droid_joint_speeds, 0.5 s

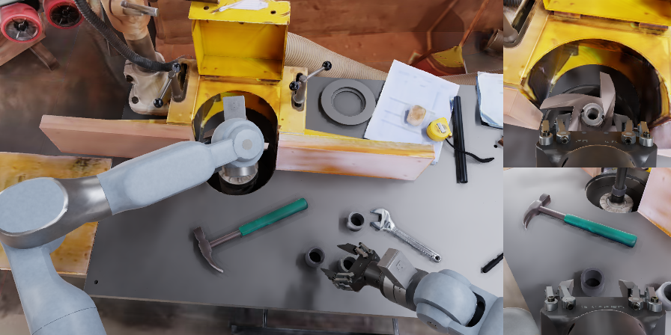R joints -131 -11 74 133 74 -27 3, 356 -125 90, 37 52 -77, 81 -58 0, 66. L joints 145 58 -107 -89 -148 14 -68, 637 119 122, 50 8 -86, 16 -99 0, 64. Camera 133 45 1064, 41 3 -91, 7 -100 0

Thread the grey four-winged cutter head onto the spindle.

[0.00, 0.00, 0.00, 0.00, 0.00, 0.00, 0.00, 0.36, 0.13, 0.03, 0.06, 0.06, 0.12, -0.08, 0.11, 0.77]
